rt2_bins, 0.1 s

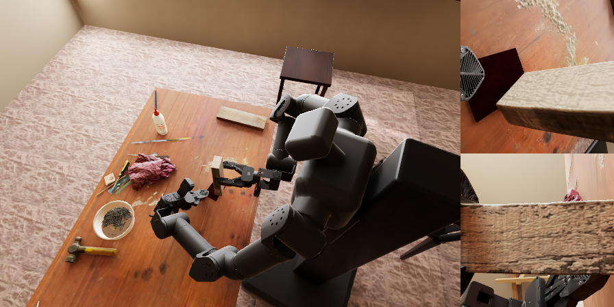R 383 46 169, 95 32 -3, -32 95 7, 62. L 420 101 18, -27 -74 -61, -94 35 -1, 0. Camera 49 486 1167, 28 -47 -84, -86 -51 -1

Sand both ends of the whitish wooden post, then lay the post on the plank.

0 129 130 125 126 127 126 204 128 128 128 128 128 128 255
